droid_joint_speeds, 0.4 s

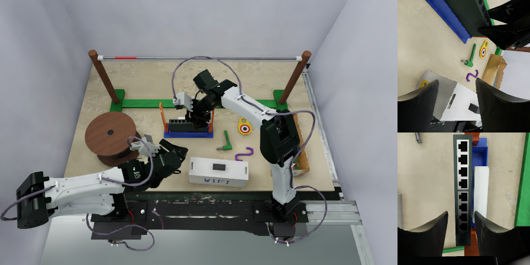R joints 38 118 101 -50 -28 -47, 338 22 105, -2 59 -81, 100 1 -2, 40. L joints -68 56 32 -21 -40 -99, 183 72 133, 79 -26 -55, 35 -54 76, 58. Camera -171 11 957, 48 -1 -88, 0 -100 1

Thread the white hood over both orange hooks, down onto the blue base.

[0.03, -0.10, 0.37, -0.30, 0.10, 0.20, 0.54, -0.29, 0.39, 0.44, -0.35, -0.21, 0.27, 0.24]
